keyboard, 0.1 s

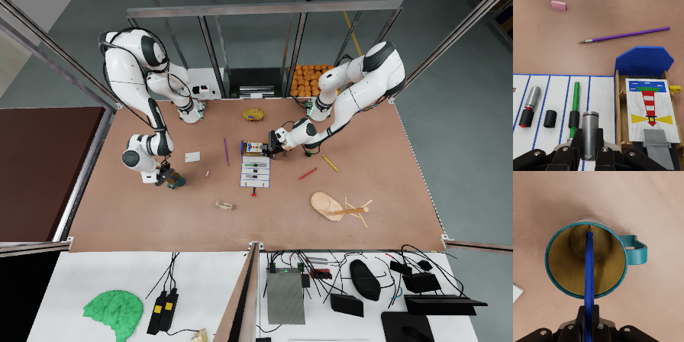R -608 914 316, -16 98 14, -63 1 -77, 10. L 35 906 445, -63 78 2, 4 0 100, 17. Camera 1039, -2 94 33, 100 2 0

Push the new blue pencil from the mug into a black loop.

R> a1 r10 w1 x10 L> x17
